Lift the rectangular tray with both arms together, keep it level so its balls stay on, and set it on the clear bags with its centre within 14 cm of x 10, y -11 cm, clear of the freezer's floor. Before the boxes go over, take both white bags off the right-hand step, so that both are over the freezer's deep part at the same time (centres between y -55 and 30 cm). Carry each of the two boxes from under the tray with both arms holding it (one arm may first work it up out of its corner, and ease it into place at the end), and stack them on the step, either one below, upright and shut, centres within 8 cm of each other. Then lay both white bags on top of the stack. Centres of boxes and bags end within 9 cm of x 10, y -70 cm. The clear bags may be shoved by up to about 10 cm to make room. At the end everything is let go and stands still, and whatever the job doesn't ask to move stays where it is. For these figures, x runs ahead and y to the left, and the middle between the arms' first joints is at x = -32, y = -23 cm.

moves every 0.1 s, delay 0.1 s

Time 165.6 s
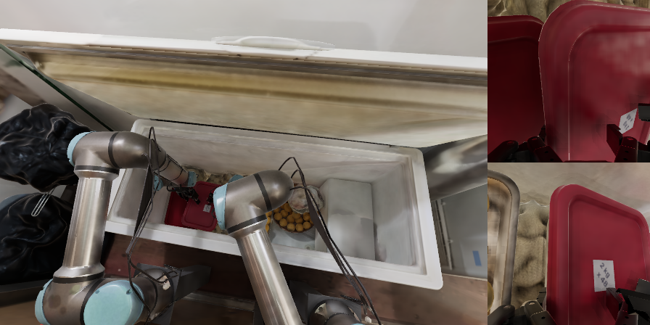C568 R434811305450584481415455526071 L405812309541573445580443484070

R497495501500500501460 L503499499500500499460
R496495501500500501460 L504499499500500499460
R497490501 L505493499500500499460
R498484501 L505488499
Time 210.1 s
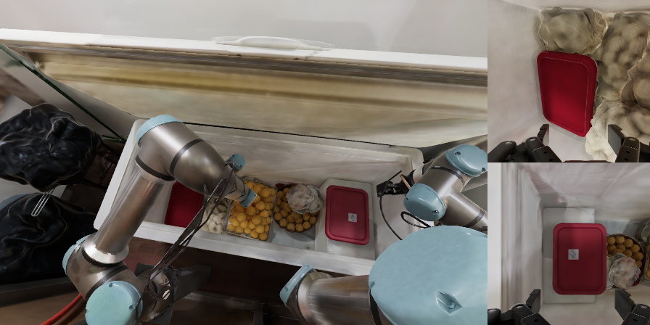C568 R614702290499600496401499517088 L426786321439576478579561494074

L481518502501499505500
L482518502501499505500
L482519501501499505500
L482519501501499506500
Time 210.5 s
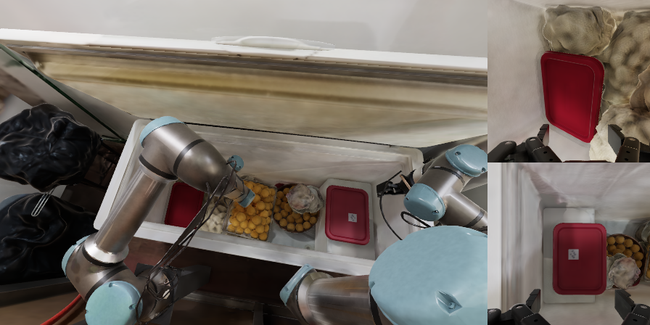C568 R614702290499600496401499517088 L422790322436574478576564495074

L482520501501499506500
L481520501501499506500
L485516501501499504500
L487517500501499504500
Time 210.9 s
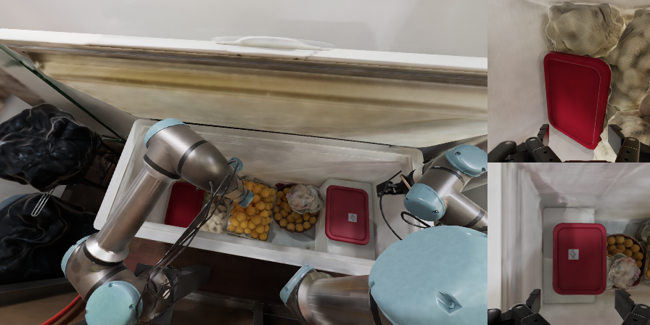C568 R614702290499600496401499517088 L418794322433571479573568496074

L488519500501499504500
L489521499501499504500
L489523499501499504500
L489523499501499504500
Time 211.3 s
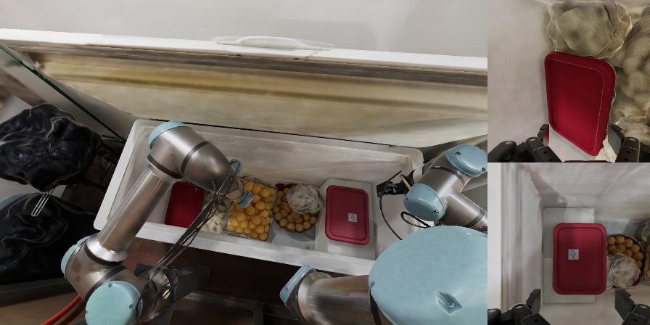C568 R614702290499600496401499517088 L415798322431569479571570498074

L488524499501499504500
L490520499501499504500
L491521498500499504500
L492521498500500503500
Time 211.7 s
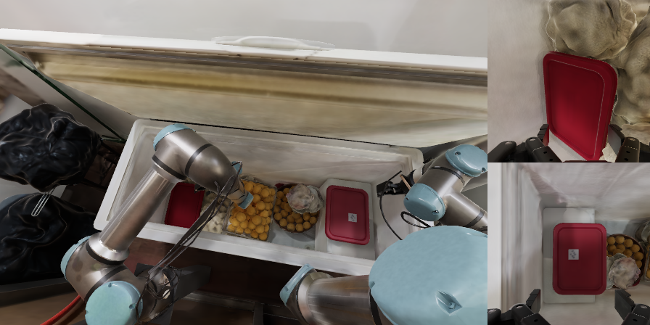C568 R614702290499600496401499517088 L413804322429567479569572499074

L493523497500500503500
L493523497501500503500
L493523497501500503500
L494522497501500503500
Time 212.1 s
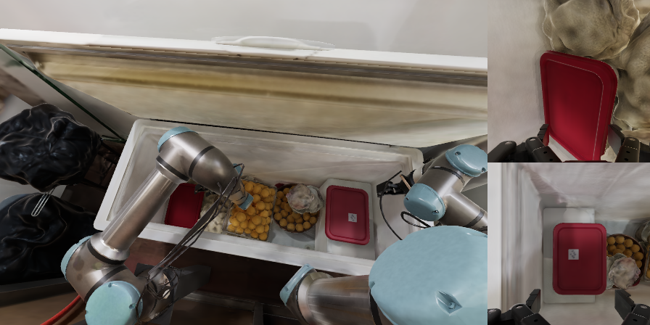C568 R614702290499600496401499517088 L412808322427565479567574499074

L495519497
L496518497500499503500
L496516498
L496515498
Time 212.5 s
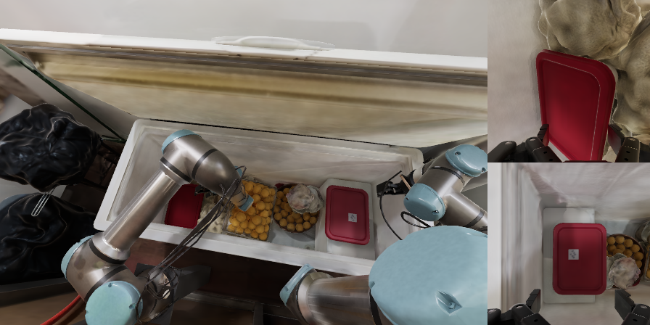C568 R614702290499600496401499517088 L411813321426564479565576500074

L496514498500500502500
L496513498
L496512498
L497511498500500502500
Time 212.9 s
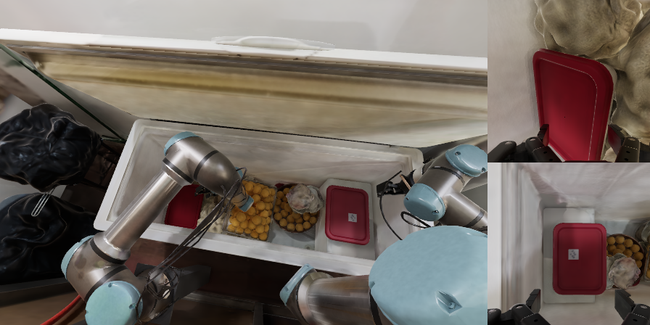C568 R614702290499600496401499517088 L410816321425563479564577500074

L497510498
L497509498
L498508498
L498507498
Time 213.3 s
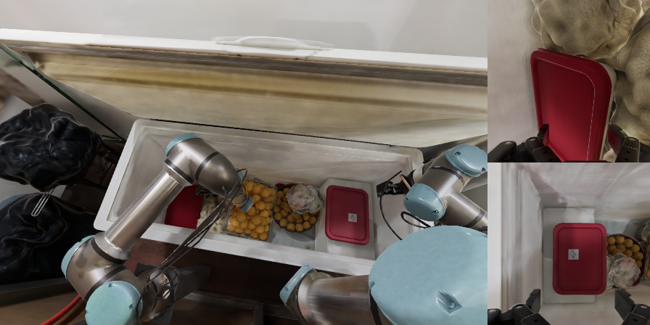C568 R614702290499600496401499517088 L409818321424562479563577500074

L498507499
L498506499501500501500
L498506499
L498506499
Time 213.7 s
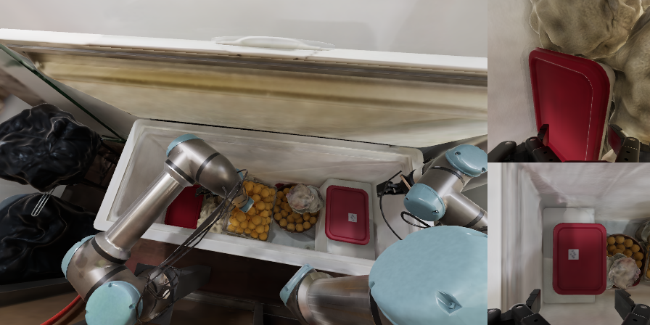C568 R614702290499600496401499517088 L409819321424562479563578500074

L498506499
L498506499
L498506499
L498506499
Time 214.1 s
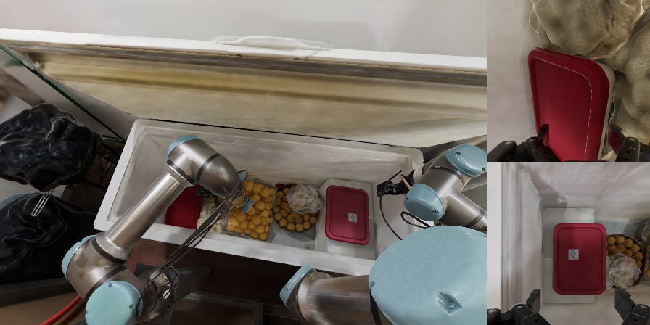C568 R614702290499600496401499517088 L409820320424561480563578501074

L498506499500500501500
L498506499
L498506499
L498504498
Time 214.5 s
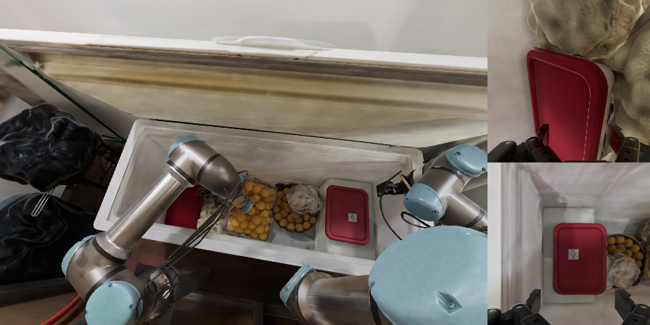C568 R614702290499600496401499517088 L409821320424561480562578501074

L498503498
L498503499
L499502499
L499502499
L499502499
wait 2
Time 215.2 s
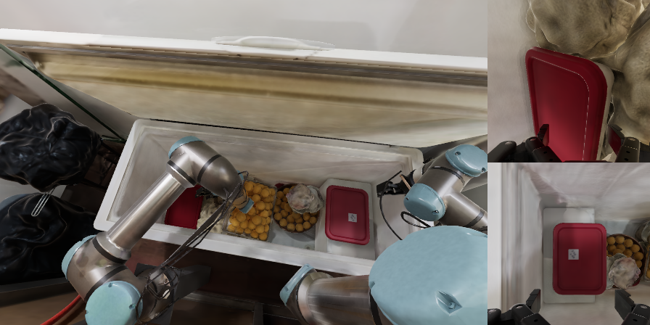C568 R614702290499600496401499517088 L408822320423561480562578501074

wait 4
L498505500
L495510500
L495511499
L493514499499500501500
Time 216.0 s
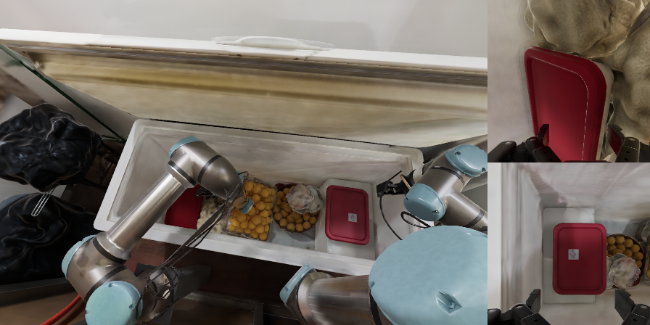C568 R614702290499600496401499517088 L408824320423561480562579501074

L492517499
L491519499
L491518498
L489518498
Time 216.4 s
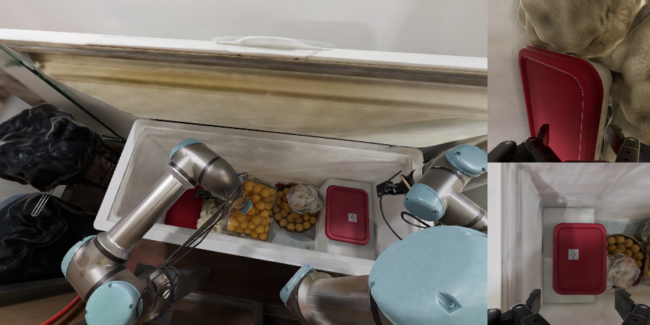C568 R614702290499600496401499517088 L406827320423560479561579500074

L488518498
L487518499
L486517499
L489513499
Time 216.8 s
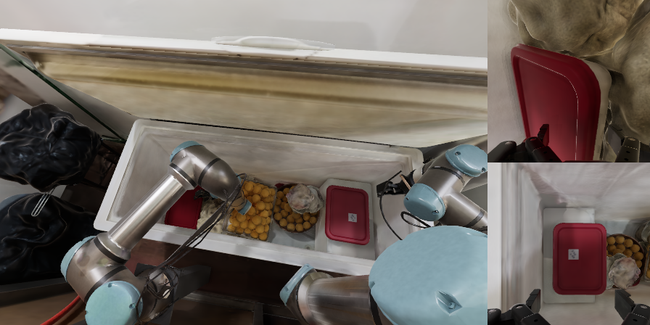C568 R614702290499600496401499517088 L404832319423560479561579500074

L492508499
L496505500500500500460
L498502500500500500460
L499501500500500500460
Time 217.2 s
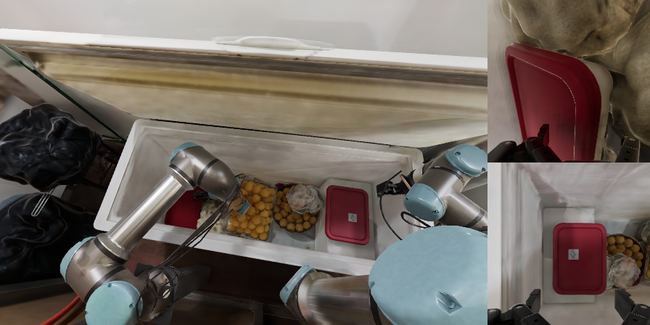C568 R614702290499600496401499517088 L402834319423560479561579500074

hold
L499500500500500500460
L500500500500500500460
L500500500500500500460
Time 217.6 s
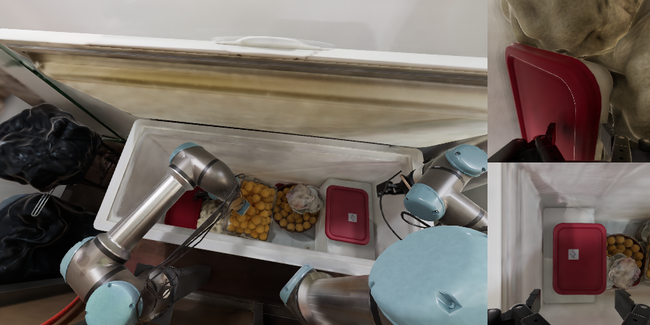C568 R614702290499600496401499517088 L401834319423560479561579500059

L500500500500500500460
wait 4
L502496499500500499490
L504492499499500498490
L506487499499500496490
L509482499499500495490
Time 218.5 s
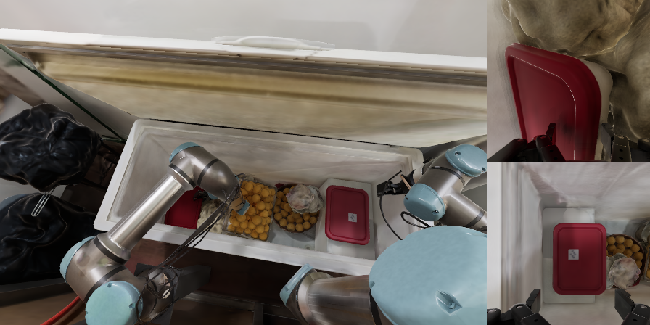C568 R614702290499600496401499517088 L402834319423560479561579500056

L509482500499500495460
L509480500499501495460
L509479500499501495460
L508480500500501495461
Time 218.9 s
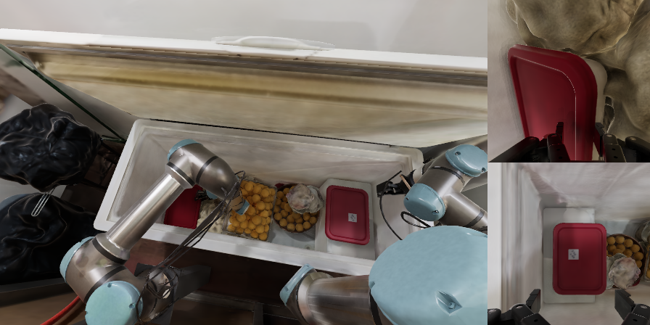C568 R614702290499600496401499517088 L403830319425563479565576499037

L507479500500501495466
L504477500501501496473
L504479500501500496475
L503478500500500495476
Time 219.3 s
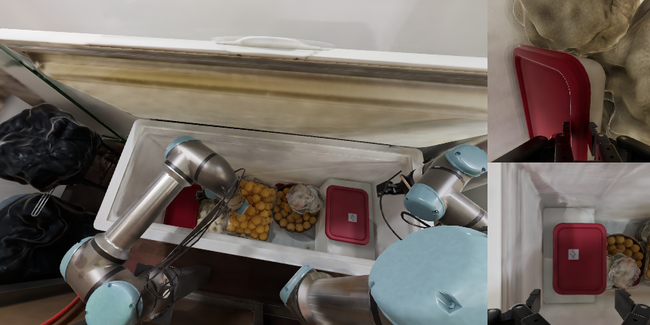C568 R614702290499600496401499517088 L405825318428566479567574498023

L502478500499500494478
L502479500499500493478
L501478500498501492479
L501478500498501492490
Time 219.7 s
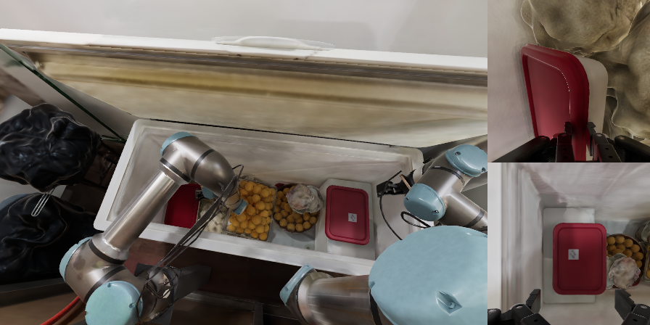C568 R614702290499600496401499517088 L405820318430569479571571498020

L501479500498501492490
L500478501498501490490
L500478501498502489490
L500480501498502489490
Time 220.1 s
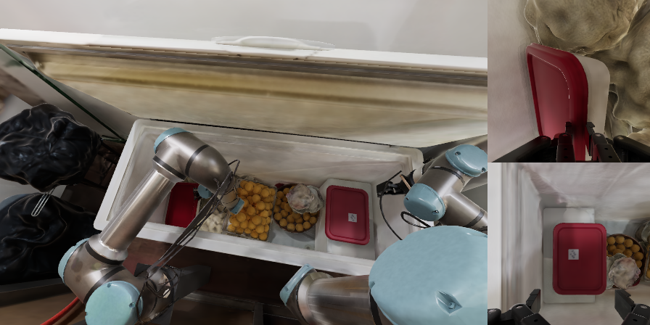C568 R614702290499600496401499517088 L405815318435573478575566496018

L499479501497503486490
L499478501497503484490
L499480501497503484490
L501479500497504482490
